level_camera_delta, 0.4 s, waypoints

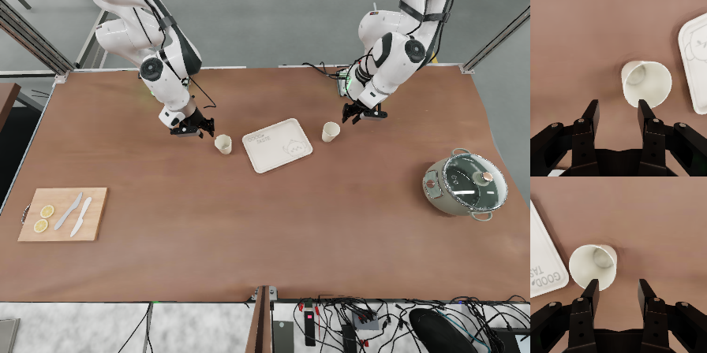R -260 780 465, 16 99 0, -99 16 -2, 45. L 364 786 536, -18 98 1, -98 -18 1, 45. Camera 937, -1 94 33, 100 1 0

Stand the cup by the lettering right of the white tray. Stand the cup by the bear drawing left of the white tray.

R486486501500501502501 L510480501499497497499
